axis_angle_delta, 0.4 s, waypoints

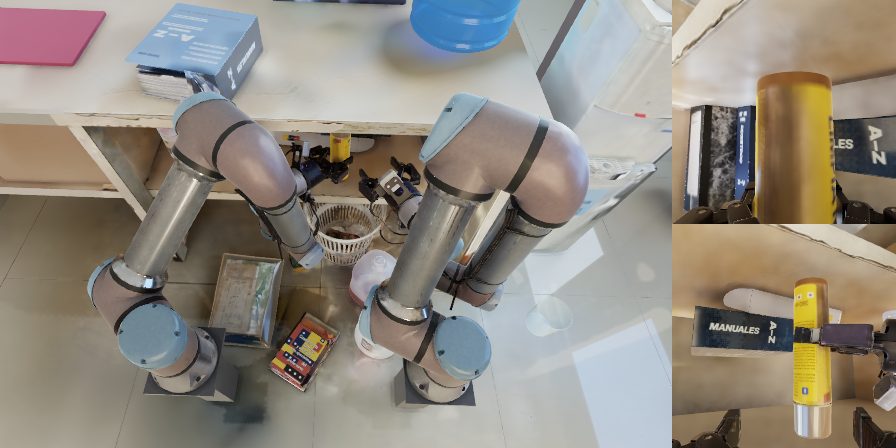R 460 -146 609, 88 45 -17, -46 89 0, 88. L 578 -60 518, 71 -69 -13, 70 72 0, 59. Camera -198 -49 1362, 53 0 -85, 3 -100 2

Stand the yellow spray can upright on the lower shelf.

right position: 0.1 0.0 0.0; rotation: -0.14 0.65 -0.75 0.1
left position: 8.4 17.1 -1.5; rotation: 0.00 0.00 1.00 23.6; gripper: 1.9
